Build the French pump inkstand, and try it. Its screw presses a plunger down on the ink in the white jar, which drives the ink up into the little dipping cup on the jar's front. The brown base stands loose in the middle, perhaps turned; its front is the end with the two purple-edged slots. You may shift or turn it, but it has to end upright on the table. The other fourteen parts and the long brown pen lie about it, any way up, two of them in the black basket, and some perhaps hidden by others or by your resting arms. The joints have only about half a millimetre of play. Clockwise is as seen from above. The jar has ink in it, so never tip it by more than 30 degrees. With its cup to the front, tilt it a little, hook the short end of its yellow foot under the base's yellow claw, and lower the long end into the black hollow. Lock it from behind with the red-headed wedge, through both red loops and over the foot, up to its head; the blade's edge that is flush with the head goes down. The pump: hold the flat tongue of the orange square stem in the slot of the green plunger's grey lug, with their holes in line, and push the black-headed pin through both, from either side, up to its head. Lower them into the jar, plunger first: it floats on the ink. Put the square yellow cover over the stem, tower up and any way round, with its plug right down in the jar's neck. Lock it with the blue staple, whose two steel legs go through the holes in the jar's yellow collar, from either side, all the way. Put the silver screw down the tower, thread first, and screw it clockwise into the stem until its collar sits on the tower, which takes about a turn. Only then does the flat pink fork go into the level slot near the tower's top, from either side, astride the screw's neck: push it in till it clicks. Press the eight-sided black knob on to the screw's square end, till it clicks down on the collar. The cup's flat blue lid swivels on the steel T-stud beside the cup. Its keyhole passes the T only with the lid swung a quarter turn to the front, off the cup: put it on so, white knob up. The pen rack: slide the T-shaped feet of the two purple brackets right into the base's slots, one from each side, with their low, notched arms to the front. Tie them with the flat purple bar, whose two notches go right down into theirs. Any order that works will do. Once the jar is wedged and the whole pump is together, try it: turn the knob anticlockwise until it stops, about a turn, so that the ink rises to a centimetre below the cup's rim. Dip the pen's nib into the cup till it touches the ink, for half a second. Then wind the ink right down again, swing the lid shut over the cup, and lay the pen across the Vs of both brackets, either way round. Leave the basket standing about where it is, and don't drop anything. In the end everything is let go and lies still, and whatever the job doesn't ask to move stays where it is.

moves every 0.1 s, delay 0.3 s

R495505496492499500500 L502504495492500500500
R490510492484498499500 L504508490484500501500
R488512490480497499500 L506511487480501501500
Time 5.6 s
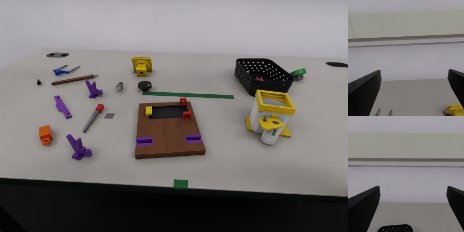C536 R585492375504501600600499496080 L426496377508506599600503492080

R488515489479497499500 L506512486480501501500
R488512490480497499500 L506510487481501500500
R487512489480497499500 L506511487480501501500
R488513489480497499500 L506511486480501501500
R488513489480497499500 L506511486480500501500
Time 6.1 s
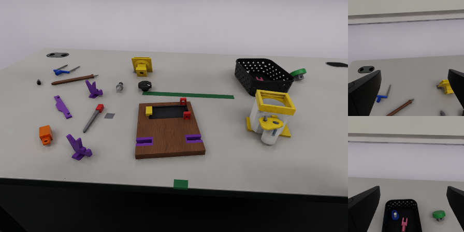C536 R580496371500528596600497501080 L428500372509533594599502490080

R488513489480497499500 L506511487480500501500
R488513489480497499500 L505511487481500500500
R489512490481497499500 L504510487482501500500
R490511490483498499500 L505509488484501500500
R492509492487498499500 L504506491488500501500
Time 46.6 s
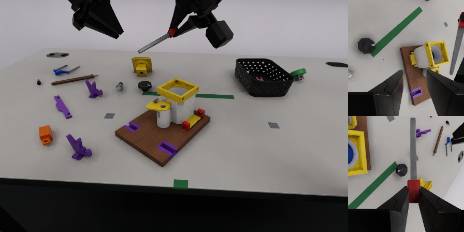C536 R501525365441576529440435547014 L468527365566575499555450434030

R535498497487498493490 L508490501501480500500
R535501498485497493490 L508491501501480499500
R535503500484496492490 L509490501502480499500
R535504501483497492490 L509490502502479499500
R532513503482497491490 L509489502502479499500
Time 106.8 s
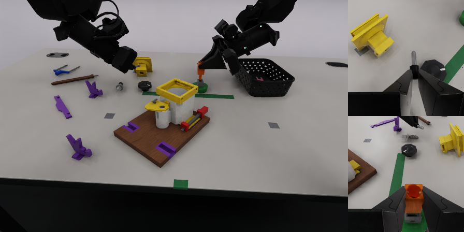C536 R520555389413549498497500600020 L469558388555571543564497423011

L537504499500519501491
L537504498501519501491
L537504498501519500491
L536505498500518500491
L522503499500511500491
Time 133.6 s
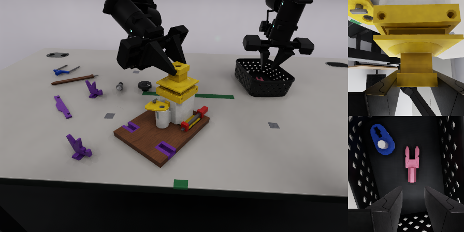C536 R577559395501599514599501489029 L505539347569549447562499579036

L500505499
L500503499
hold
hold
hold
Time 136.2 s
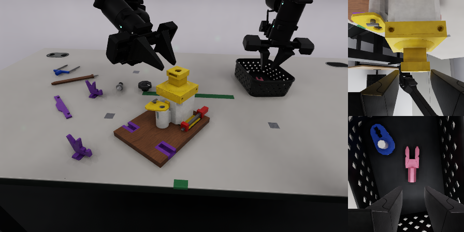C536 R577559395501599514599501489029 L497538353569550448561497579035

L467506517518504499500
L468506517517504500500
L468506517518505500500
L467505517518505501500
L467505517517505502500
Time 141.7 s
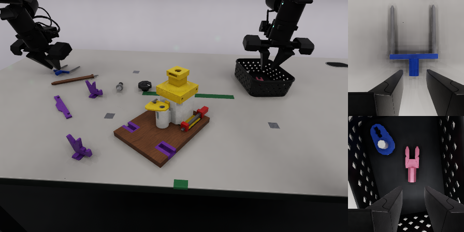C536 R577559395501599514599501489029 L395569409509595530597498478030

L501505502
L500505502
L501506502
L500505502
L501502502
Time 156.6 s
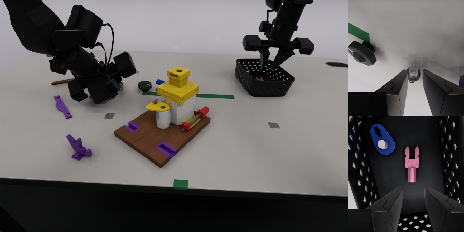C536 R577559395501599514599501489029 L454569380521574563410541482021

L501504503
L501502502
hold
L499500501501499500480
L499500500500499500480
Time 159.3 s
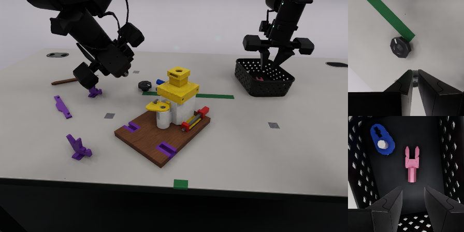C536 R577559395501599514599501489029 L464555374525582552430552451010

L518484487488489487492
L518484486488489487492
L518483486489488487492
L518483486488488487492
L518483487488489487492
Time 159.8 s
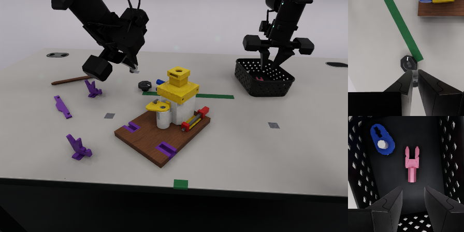C536 R577559395501599514599501489029 L473547367533585541454553429010

L519483486488489487492
L518484486488489487492
L518483486488488487492
L517483487488488487492
L518483487488489487492
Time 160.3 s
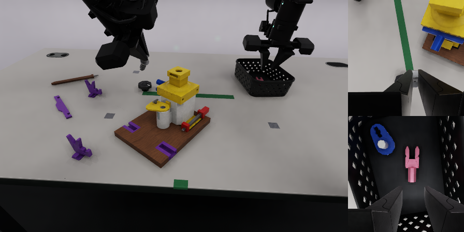C536 R577559395501599514599501489029 L482539360543584532481543412010

L518482487488489487492
L518483486488489487492
L518483486489489487492
L518483487488489487492
L517483487488489487492
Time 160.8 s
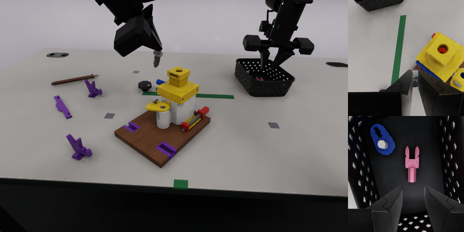C536 R577559395501599514599501489029 L492531353554580526509525404010

L517484487488488487492
L511493492493492492492
L506500496496496496492
L502505499
L503506499499499498492
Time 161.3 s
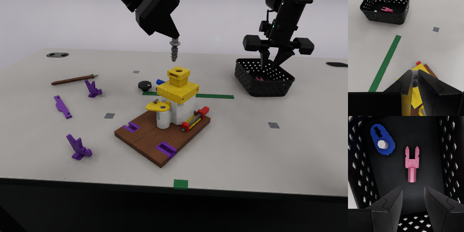C536 R577559395501599514599501489029 L501524346565572523531502405010

L502506499499499498492
L502504498498499499492
L502502498
hold
hold
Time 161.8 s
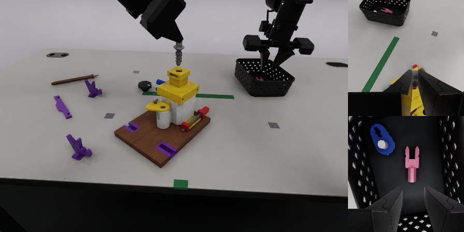C536 R577559395501599514599501489029 L502526345567571524534499406010

hold
L500502500
L500502500501501499492
L500504499501502499492
L499505500500503500492
L500505500500505500492
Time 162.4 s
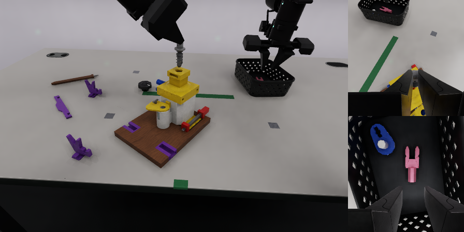C536 R577559395501599514599501489029 L502526345567571523535498406010

L500506500500506500492
L500506500500507501492
L500506500501509501492
L500506500501513500492
L500506500501517500492
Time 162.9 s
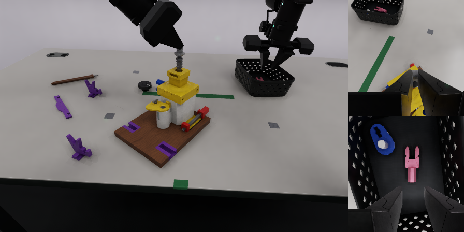C536 R577559395501599514599501489029 L502529345569570518528498404010

L500504499500511500492
L500505499500511501492
L500505499500514501492
L500503500501511500492
L500503499500511500492
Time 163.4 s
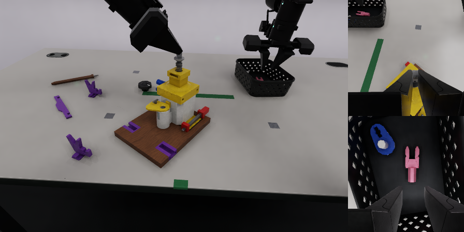C536 R577559395501599514599501489029 L502531345571570504508499400010

L500505499500514501492
L501504500501512500492
L500502500500505500492
hold
hold
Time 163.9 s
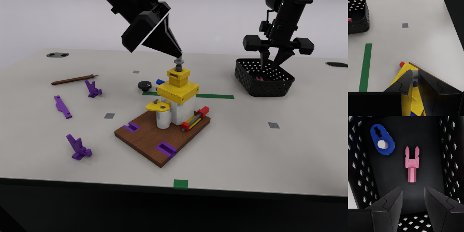C536 R577559395501599514599501489029 L501533345570570489485499401010

hold
hold
L500501499500500500514
L500500499500500500510
L500500500500500500508
hold
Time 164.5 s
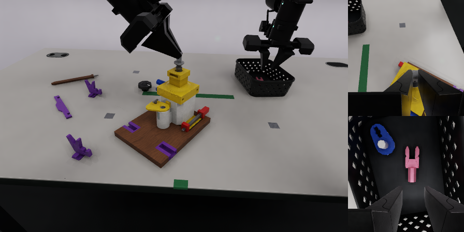C536 R577559395501599514599501489029 L501533345570570487483498401010

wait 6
L492492501
L483483502
L486479502500496506505
L495480500499493511505
L501484499498491515500
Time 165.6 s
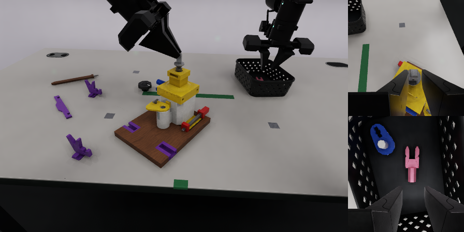C536 R577559395501599514599501489029 L501533345570570487483498401019

L502487500498491516500
L503490500498491517500
L503493499498491516500
L503496499498490516500
L503499500498490516500
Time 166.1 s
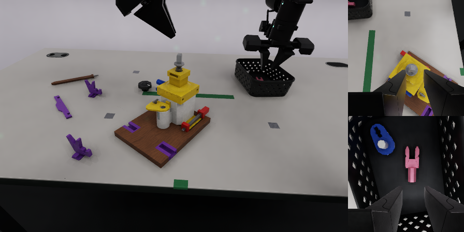C536 R577559395501599514599501489029 L498522346554584493495495400023

L503502500498491517500
L503505500498491517500
L503507500499491516500
L502509500499491515500
L502506500499494510500
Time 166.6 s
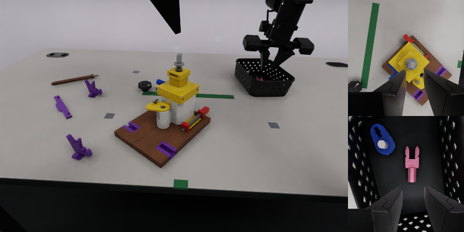C536 R577559395501599514599501489029 L500521345532595497511493401023

L501505500499496507500
L501506500499497506500
L501506500499497506500
L502506499499496506500
L502506500500496507500
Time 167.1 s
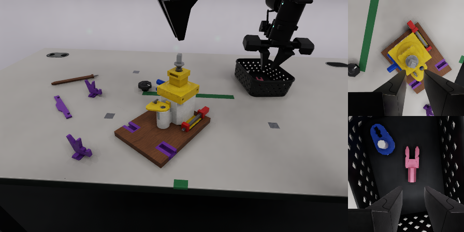C536 R577559395501599514599501489029 L501524345510599498524496403023

L500504500500498505500
L499502500499487502500
L500500500499475499500
L500500500499460499500
L500501500498452499500
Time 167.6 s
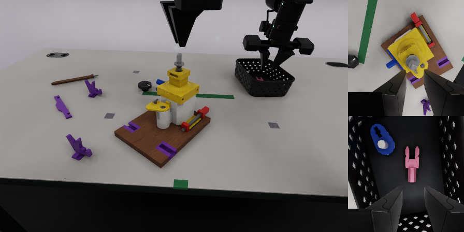C536 R577559395501599514599501489029 L502526345500600498531498405023

L500500500498448498500
L500500500498447498500
L500500500498447499500
L500500500497448499500
L500500500498448498500
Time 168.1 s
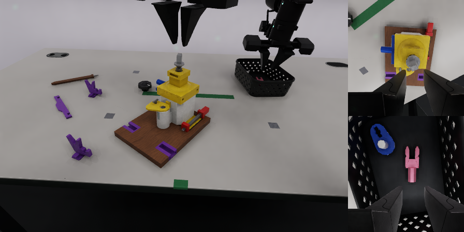C536 R577559395501599514599501489029 L503526345502600499587498451023

L500501500498448498500
L500501499498448499500
L500499500498448499500
L500499500498447498500
L500500500498448498500
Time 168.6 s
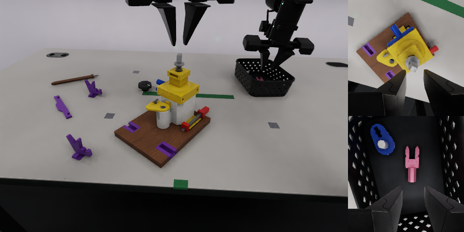C536 R577559395501599514599501489029 L504526346503600500595497530023

L500500500498456499500
L500500500498464499500
L500500500499482499500
L500501500500494500500
hold
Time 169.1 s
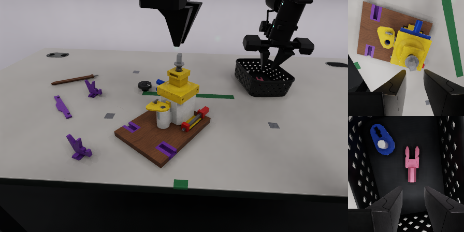C536 R577559395501599514599501489029 L504526348502600502532497595023

hold
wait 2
L500506500500498500500
L500511500500497500500
L500513500500496501500
L501510500
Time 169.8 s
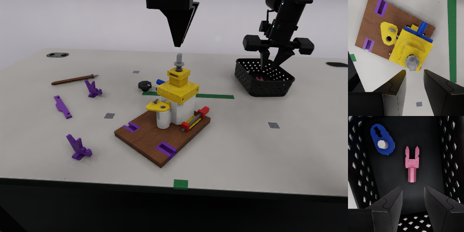C536 R577559395501599514599501489029 L504526348502600502522497598023

L500508500500498500500
L500508500
L499507500
L500506500
L500507499
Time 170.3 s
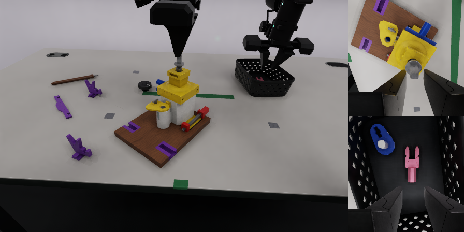C536 R577559395501599514599501489029 L504532348501600503517497598023

L500505499
L500503499
hold
L500500500500500500477
L500500500500500500477
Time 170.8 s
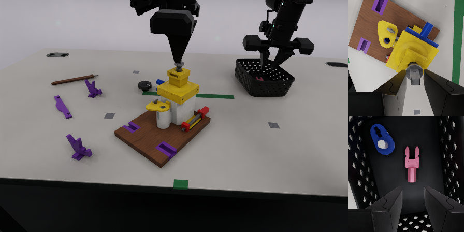C536 R577559395501599514599501489029 L504534348501600503517497598023

L500500500500500500488
L500500500500500500492
L500500500500500500491
L500500500500499500491
hold
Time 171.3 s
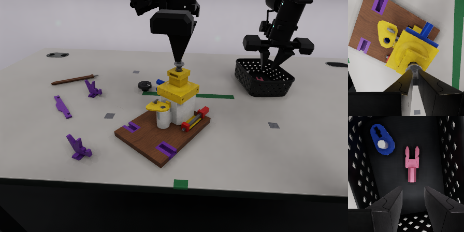C536 R577559395501599514599501489029 L504534348501600503517497598010

hold
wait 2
L500500500500514501491
L500500500501528501491
L500501500502546501491
L500501500502554501491
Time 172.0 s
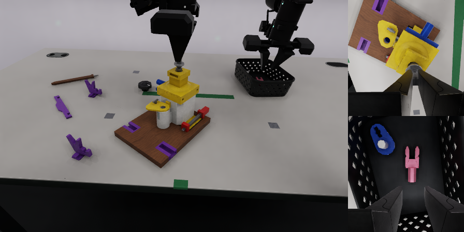C536 R577559395501599514599501489029 L504534348501600503518497598010

L500502500502558502491
L500501500502559502491
L500502499502558502491
L500501500502558502491
L499502500502558503491
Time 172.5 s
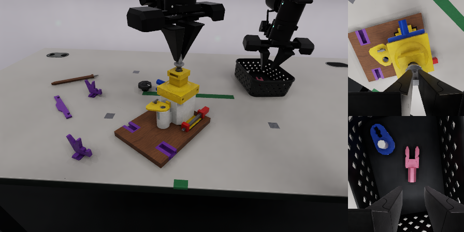C536 R577559395501599514599501489029 L505534347503600501585497553010

L500502500502558502491
L500501500502559502491
L500502499502558502491
L500502499502558502491
L500502499502558502491
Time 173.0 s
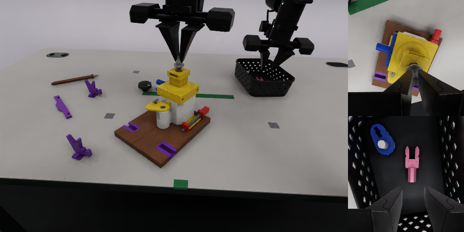C536 R577559395501599514599501489029 L504535345502600499590498456010

L499502500502559502491
L499501500502559502491
L500501500502559503491
L500502500502558503491
L499501500502549502491
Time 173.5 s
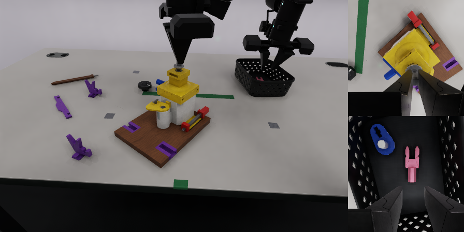C536 R577559395501599514599501489029 L502535345500600498519498402010

L499502499501540501491
L499501500500520501491
L500501500500506501491
L501500500500500500515
L500501500500500500515
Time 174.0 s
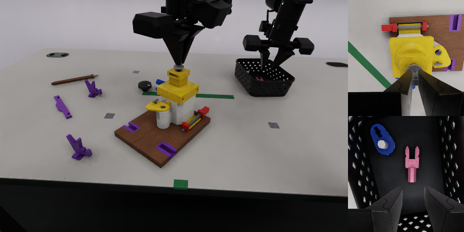C536 R577559395501599514599501489029 L501536346498600500432498426010

L500501500500500500513
hold
hold
hold
hold
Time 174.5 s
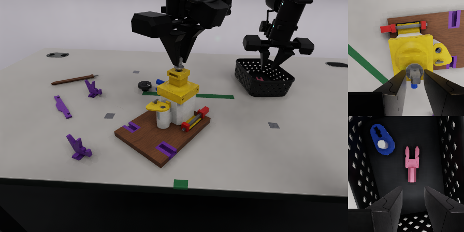C536 R577559395501599514599501489029 L500536347498600500431498428024

L499500499499487500500
L500500500499474499500
L500500500499458499500
L500500500498449498500
L500500500498445498500
L500501500498445498500
L500499501498445498500
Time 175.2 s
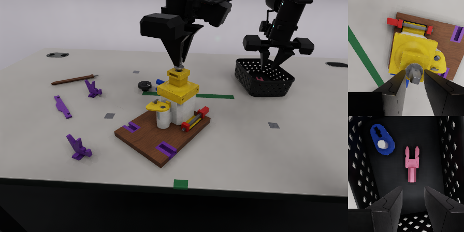C536 R577559395501599514599501489029 L501536346498600499465498406024

L500500500498444499500
L500499500498445499500
L500501499498445498500
L500500500498444498500
L500500500498445498500
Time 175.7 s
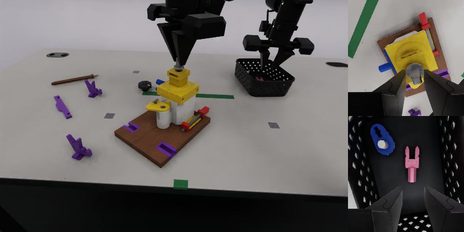C536 R577559395501599514599501489029 L502536345500600498557498418024

L500499501498445498500
L500500500498445498500
L500500500498445498500
L500500500498445499500
L500500500498454499500
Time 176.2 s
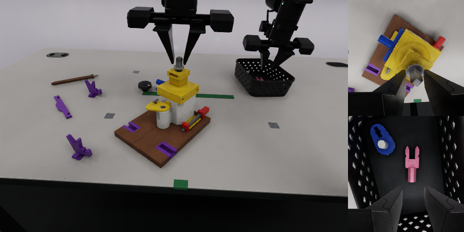C536 R577559395501599514599501489029 L504536346502600500600498499024

L501499500499462499500
L500500500499481499500
L500500500500494500500
L500501500500501500476
L500500500500500500476
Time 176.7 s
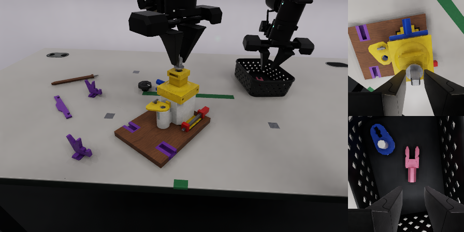C536 R577559395501599514599501489029 L504536347502600502571497570024

L500500500500499500488
L500499500500499500491
L500500500500500500491
L500500500500500500491
L500501500500514500491
